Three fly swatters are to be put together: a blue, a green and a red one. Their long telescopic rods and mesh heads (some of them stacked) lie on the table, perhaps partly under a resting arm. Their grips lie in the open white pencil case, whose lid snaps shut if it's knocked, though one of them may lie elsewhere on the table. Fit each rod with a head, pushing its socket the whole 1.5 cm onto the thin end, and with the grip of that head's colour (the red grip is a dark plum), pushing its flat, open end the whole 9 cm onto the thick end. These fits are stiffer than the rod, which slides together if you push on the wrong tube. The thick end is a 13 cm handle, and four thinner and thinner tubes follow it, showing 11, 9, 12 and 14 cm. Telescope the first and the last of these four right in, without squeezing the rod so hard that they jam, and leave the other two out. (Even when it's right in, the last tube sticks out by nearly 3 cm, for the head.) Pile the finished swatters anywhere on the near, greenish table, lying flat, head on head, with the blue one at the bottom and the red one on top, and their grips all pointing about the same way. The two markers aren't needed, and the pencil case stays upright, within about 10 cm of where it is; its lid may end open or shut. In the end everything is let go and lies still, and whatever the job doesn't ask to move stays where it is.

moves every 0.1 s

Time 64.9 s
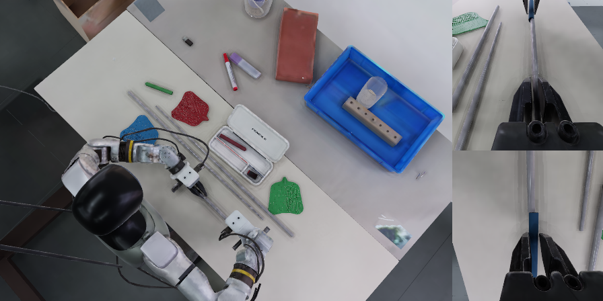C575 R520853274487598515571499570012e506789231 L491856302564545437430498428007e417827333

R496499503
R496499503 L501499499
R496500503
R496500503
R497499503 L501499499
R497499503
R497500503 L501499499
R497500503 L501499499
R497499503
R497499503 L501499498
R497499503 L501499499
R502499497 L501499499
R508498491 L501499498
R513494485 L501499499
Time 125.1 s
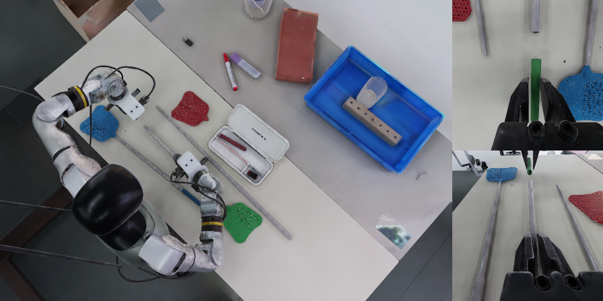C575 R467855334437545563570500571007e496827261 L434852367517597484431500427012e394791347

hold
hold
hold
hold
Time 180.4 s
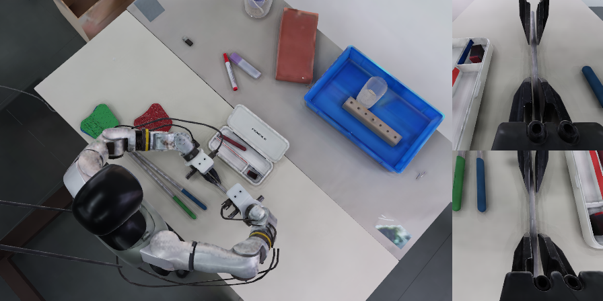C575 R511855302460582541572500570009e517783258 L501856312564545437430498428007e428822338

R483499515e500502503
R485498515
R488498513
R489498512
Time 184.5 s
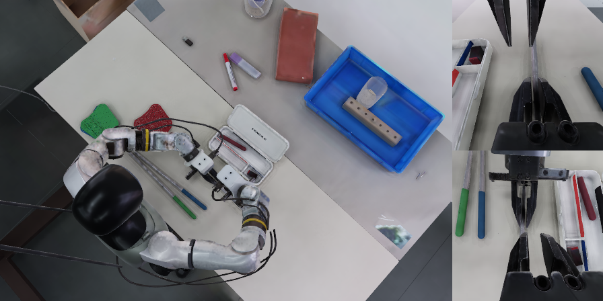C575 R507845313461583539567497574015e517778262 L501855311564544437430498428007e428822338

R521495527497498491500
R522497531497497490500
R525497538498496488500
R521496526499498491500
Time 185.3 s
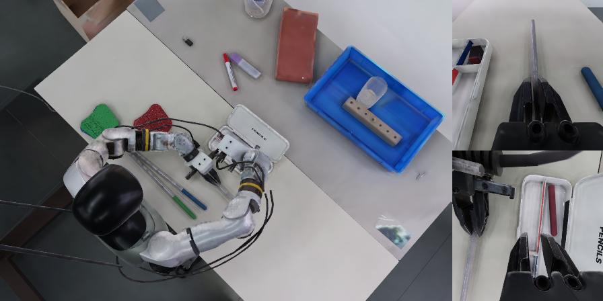C575 R513846333473592529556490582015e513782282 L501856311564544437430498428007e428822338

R510494520500500493500
R509494517500500494500
R507494515500499494500
R506495513500499495500
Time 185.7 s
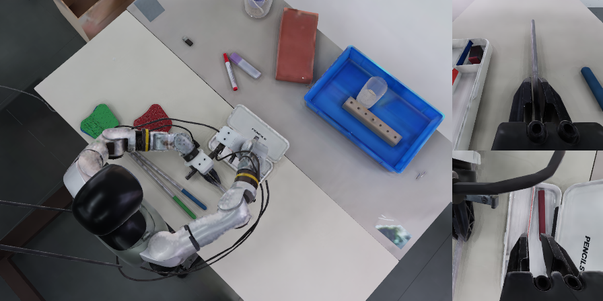C575 R514846338477593527553489584015e510783287 L501856311564544437430498428007e428822338

R506496511500500495500
R506495511501500495500
R505496510500500495500
R505496510500500496500
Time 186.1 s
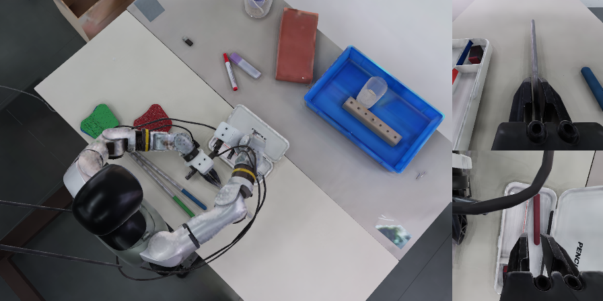C575 R513846341479594526552488585015e509784290 L501856311564544437430498428007e428822338

R506496508501501496500
R507496505501501497500
R506497501
R506497501
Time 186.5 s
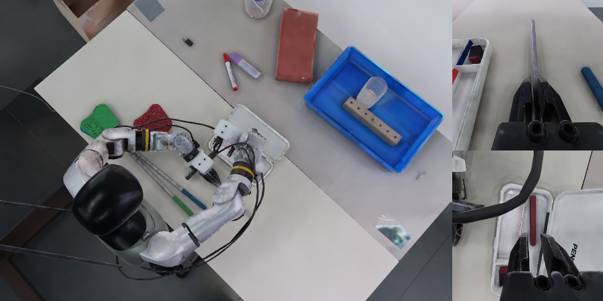C575 R513846343481594527551487585015e508785291 L501856311564544437430498428007e428822338

R505497501
R505497501
R504497501
R503498501
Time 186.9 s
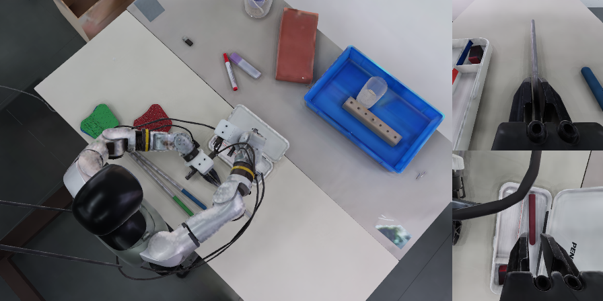C575 R514845343481595527552486585015e508785291 L501856311564544437430498428007e428822338

R502498501
R502498501
R502499500
hold
hold
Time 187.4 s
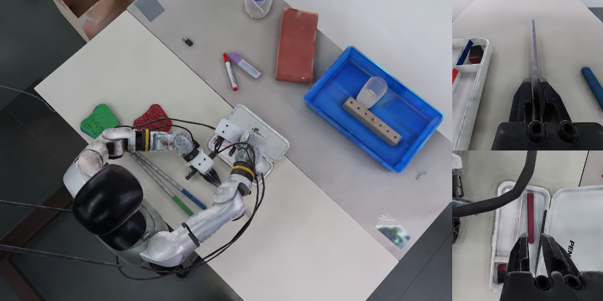C575 R515845343482595527552486584015e507785292 L501856311564544437430498428007e428822338

hold
R490508506
R480516513
R479521514500499500500
R485521511
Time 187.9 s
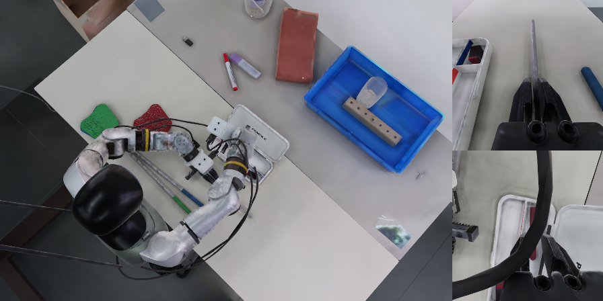C575 R509850346482595526550486586015e504788295 L501856311564544437430498428007e428822338

R494517507
R498515505
R501514502
R501514502
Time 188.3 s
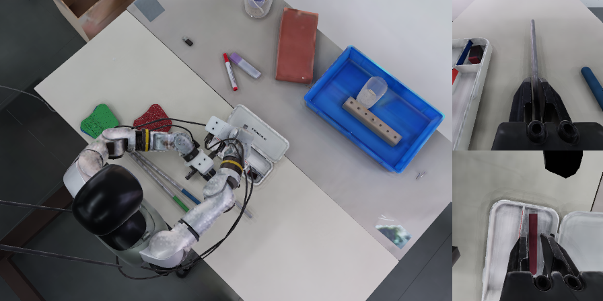C575 R508855348482595527551486585015e501794297 L501856311564544437430498428007e428822338

R501511501
R501508501
R502505499
R500503499
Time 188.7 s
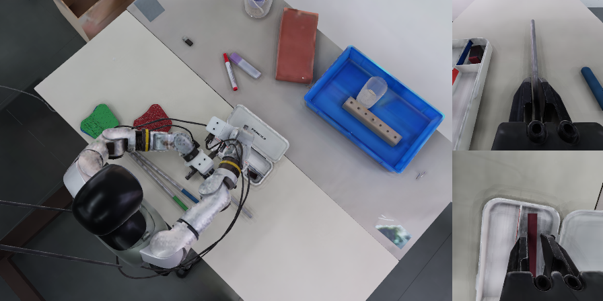C575 R508857349482595527551485585015e499797298 L501856311564544437430498428007e428822338

R499502498499500500493
R498503498499500501493
R497492497
R498482497
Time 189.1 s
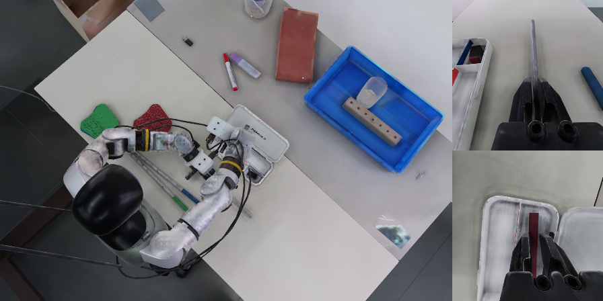C575 R509856348483595527551485585012e499796298 L501856311564544437430498428007e428822338

R498478491
R500481486499500502505
R509487477497502502500
R514491473497503502500
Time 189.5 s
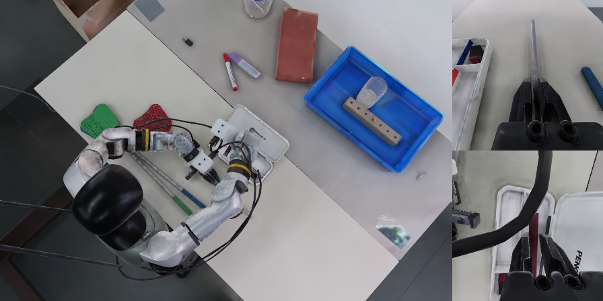C575 R513848342483595525553487584012e507785292 L501856311564544437430498428007e428822338

R514494475497502502500
R515496474498502502500
R517496472498502502500
R520496469498503502500
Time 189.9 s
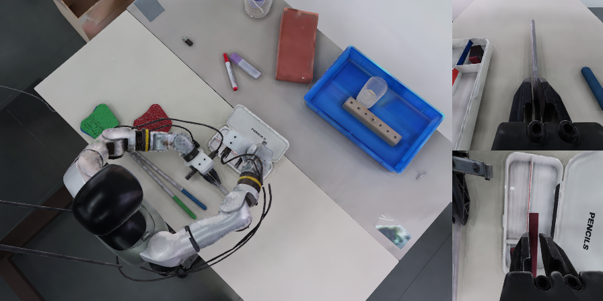C575 R521847332483596524558490581012e512782284 L501856311564544437430498428007e428822338

R511497481e508500483
R508498479499500501500e508500481
R509499473499501502500
R512499469498502502500
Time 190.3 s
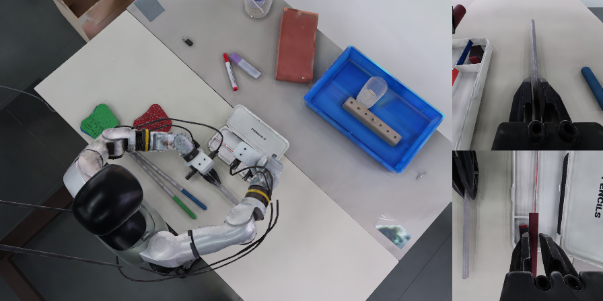C575 R527845322484596523561492579012e515781276 L501856311564544437430498428007e428822338

R507502467498501502500
R505504464498502502500
R503504465
R501504467499501502500
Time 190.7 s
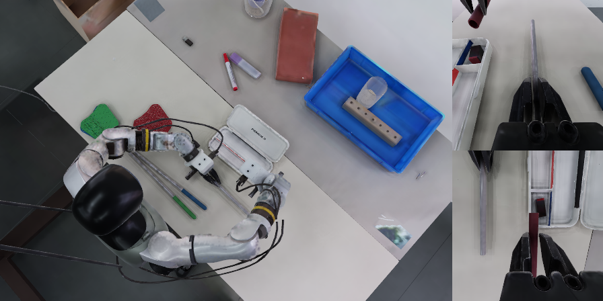C575 R530845310484596521564494577012e517779267 L501856311564544437430498428007e428822338

R502505464499501502500
R502505465499501502500
R502505465499501502500
R502505464498502502500
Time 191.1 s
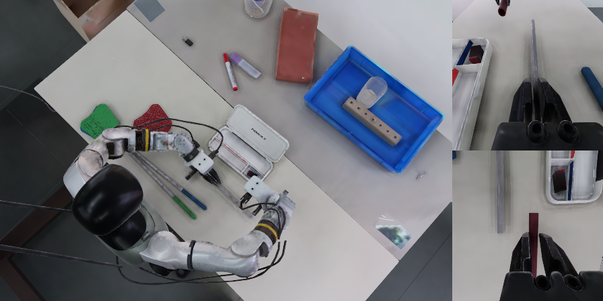C575 R533846298484597520566496575012e517778259 L501856311564544437430498428007e428822338

R502505466498502502500
R501505467499501502500
R501504469499501502500
R502504472
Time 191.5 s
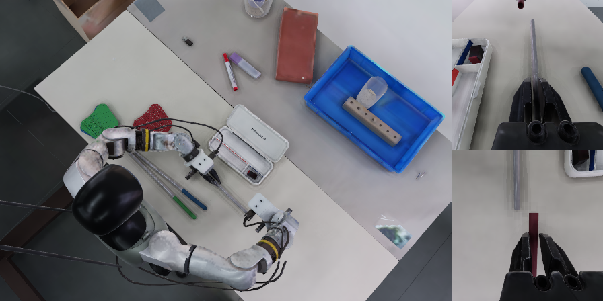C575 R535847285484597519569497572012e515777252 L501856311564544437430498428007e428822338

R501504478499501502500
R500505482
R499506485499501501500
R498506487
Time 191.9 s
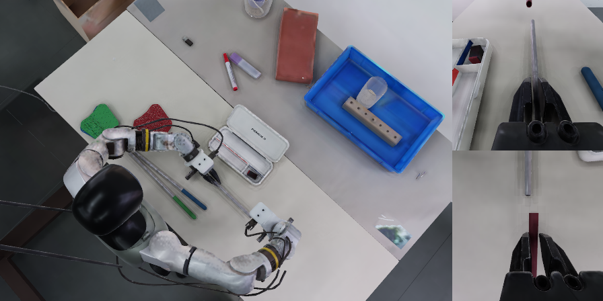C575 R536848279483597518569499572012e515778249 L501856311564544437430498428007e428822338

R498505490499502501500
R496506496
R494508500
R493509502
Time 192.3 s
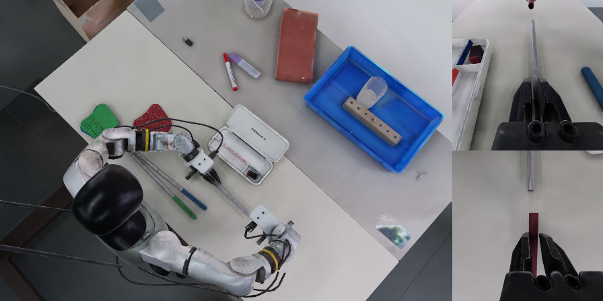C575 R535849278484597518570499571012e515778249 L501856311564544437430498428007e428822338

R491509503
R492508502
R494506500
R495504499
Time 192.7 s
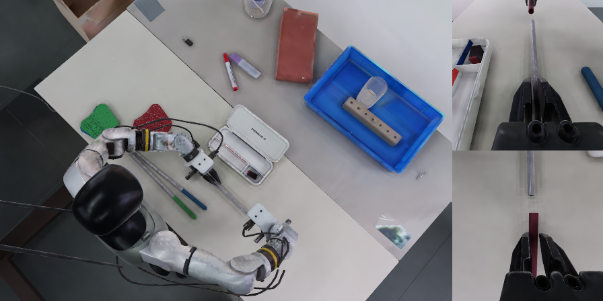C575 R534851279484597518571499571012e515778249 L501856311564544437430498428007e428822338

R496503498
R496503498
R496503499
R497502500
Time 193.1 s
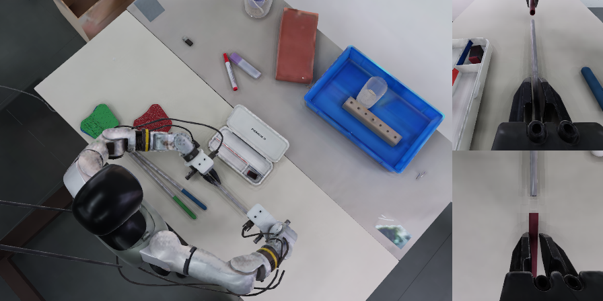C575 R534851279483597518571500571012e515779249 L501856311564544437430498428007e428822338

hold
hold
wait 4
R498502502501499500500
R496504504
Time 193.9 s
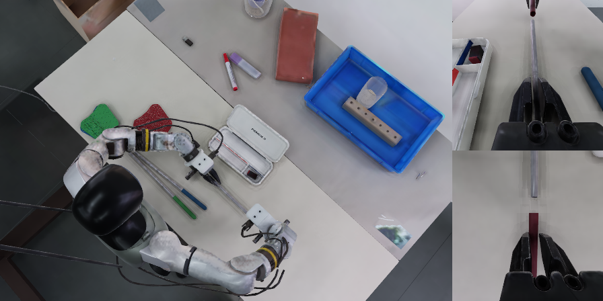C575 R533852279482597518571500571012e515779249 L501856311564544437430498428007e428822338

R495505506501498501500
R496505506
R498504504
R499501504
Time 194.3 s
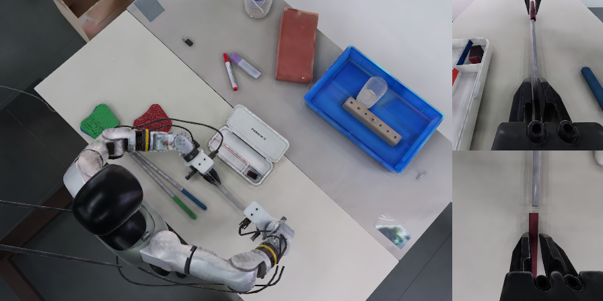C575 R531854281481596518569500573012e516780251 L501856311564544437430498428007e428822338

R498500504
R497499504
R499498503
R501498502
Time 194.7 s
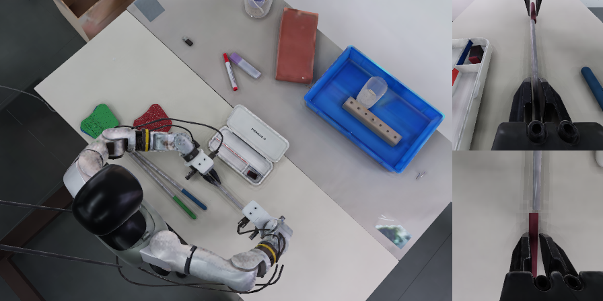C575 R530854282481597518569501572012e516779251 L501856311564544437430498428007e428822338

R501498502
R502498502
R502498501
R501499501
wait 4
R500499501
R499499502
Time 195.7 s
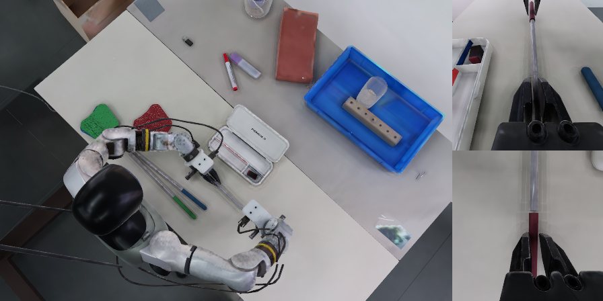C575 R531853282481596519569500572012e516779251 L501856311564544437430498428007e428822338

R497500503
R495501503
R495501504
R495501505
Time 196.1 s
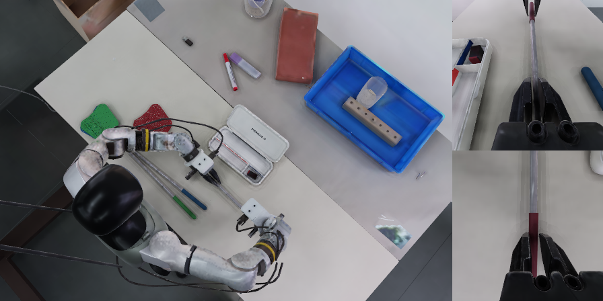C575 R530853283481597518570500572012e516779251 L501856311564544437430498428007e428822338

R495500504
R495500504
R496500503
R498500502
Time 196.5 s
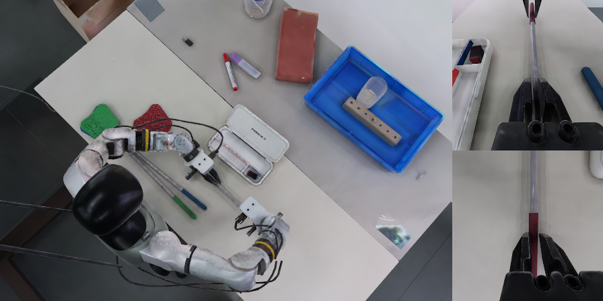C575 R529853284482597518570500572012e516779251 L501856311564544437430498428007e428822338

R499500502
R499500502
hold
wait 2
R497500503503497502500
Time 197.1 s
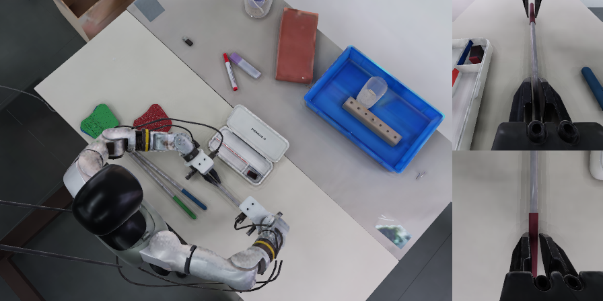C575 R528853285481596518569500572012e516779252 L501856311564544437430498428007e428822338

R494500506505494505500
R493500508504499504500
R493500507502505502500
R494500504501506501500
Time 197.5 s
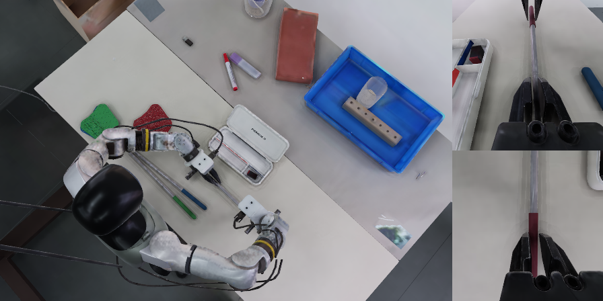C575 R526854287478595522569500572012e516779252 L501856311564544437431498428007e428822338

R495500504500501500500
R495500504498497498500
R496500503498497498500
R497501502498498498500
